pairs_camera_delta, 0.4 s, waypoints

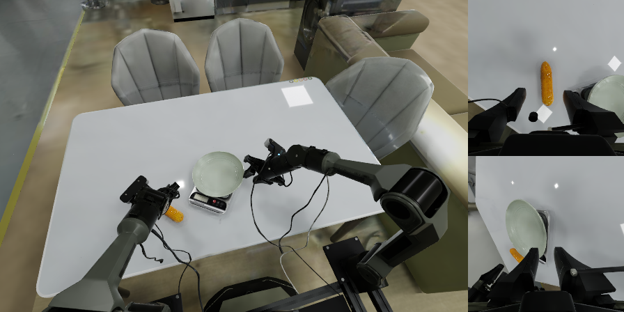R 61 70 773, -55 31 78, 79 51 35, 25. L -229 157 705, -22 25 94, 64 -69 33, 66. Camera 784, 0 -56 -83

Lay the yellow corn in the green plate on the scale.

R: position x=+21 y=+21 z=-5 rotation rx=-1.6 ry=+0.8 rz=-0.9 grip=+1 | L: position x=+4 y=-5 z=+8 rotation rx=-3.4 ry=-6.1 rz=-2.1 grip=-6
